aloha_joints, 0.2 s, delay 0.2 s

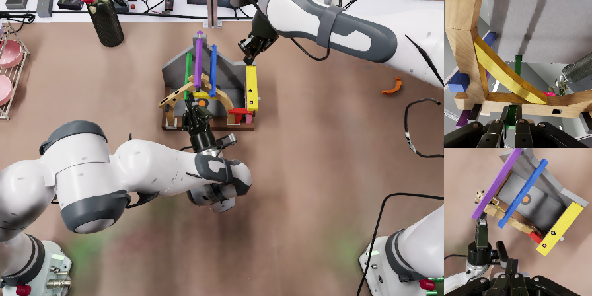R joints 31 7 7 -98 14 113 -2, 467 -91 377, -3 27 -96, 58 -78 -24, 1. L joints -76 47 5 -107 97 76 -25, 454 80 204, 90 30 32, 4 68 -73, 11. Camera -188 0 1147, 45 -2 -89, -1 -100 1
[-1.329, 0.829, 0.081, -1.865, 1.692, 1.323, -0.430, 0.13, 0.548, 0.121, 0.120, -1.719, 0.241, 1.977, -0.037, 0.01]

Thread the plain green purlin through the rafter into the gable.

[-1.329, 0.829, 0.081, -1.865, 1.692, 1.323, -0.432, 0.00, 0.483, 0.343, 0.088, -1.540, 0.386, 1.906, 0.022, 0.00]
